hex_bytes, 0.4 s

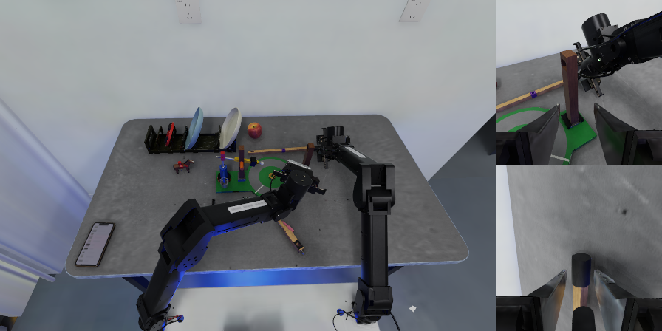R 326 802 759, -5 70 71, 8 71 -70, 30. L 195 651 509, 43 32 85, 89 1 -45, 37. Camera 832, 1 78 63, 100 -1 0

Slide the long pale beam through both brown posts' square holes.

80480183A800800800AEB800800800800800800958
